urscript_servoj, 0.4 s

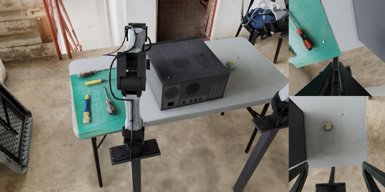R joints -13 78 98 -85 -5 -10, 275 -394 302, 44 -1 -90, -3 -100 -1, 98. L joints -17 89 86 -88 0 -3, 248 268 191, -1 0 -100, -25 -97 0, 13. Camera -595 449 906, 70 -17 -69, -24 -97 0
servoj([-0.2303, 1.3601, 1.7110, -1.4761, -0.0888, -0.1770]) # right
rq_move(0) # right
servoj([-0.2927, 1.5546, 1.5004, -1.5326, 0.0075, -0.0441]) # left
rq_move(222) # left

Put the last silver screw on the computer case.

servoj([-0.1556, 1.5372, 1.2141, -1.2527, -0.0021, 0.1707]) # left
rq_move(223) # left
